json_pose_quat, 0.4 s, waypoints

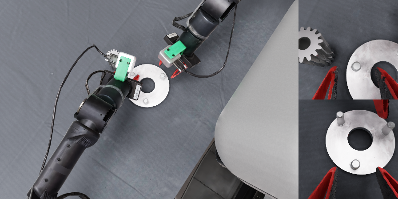R 303 -123 66, 18 61 -77, 96 -29 0, 44. L 390 -39 65, 14 -63 -76, -97 -23 1, 45. Camera 221 111 784, 11 -17 -98, -84 -54 0
{"right": {"position": [0.303, -0.123, 0.066], "rotation": [0.202, -0.756, -0.560, -0.271], "gripper": 0.044}, "left": {"position": [0.390, -0.039, 0.065], "rotation": [0.219, 0.735, -0.583, 0.268], "gripper": 0.045}}

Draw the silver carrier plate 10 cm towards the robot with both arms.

{"right": {"position": [0.310, -0.106, 0.032]}, "left": {"position": [0.391, -0.053, 0.029], "rotation": [0.218, 0.737, -0.581, 0.267], "gripper": 0.044}}
